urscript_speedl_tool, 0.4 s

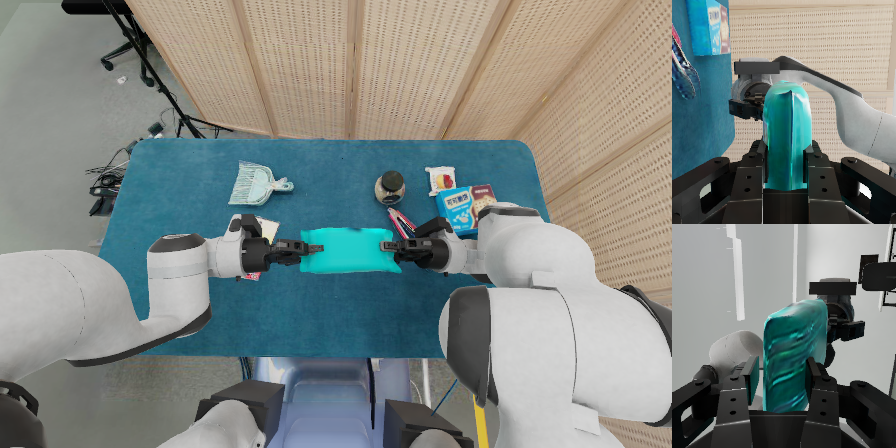R 101 619 186, -92 -39 -4, -38 92 -2, 36. L -41 610 179, 100 3 7, 3 -100 -1, 22. Camera 860, 0 93 37, 100 0 0

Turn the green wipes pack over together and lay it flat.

speedl(in_tool([0.001, -0.001, 0.001, 0.00, -0.01, 0.00]), a=5) # right
rq_move(44) # right
speedl(in_tool([0.001, 0.000, 0.001, 0.00, 0.00, 0.00]), a=5) # left
rq_move(254) # left
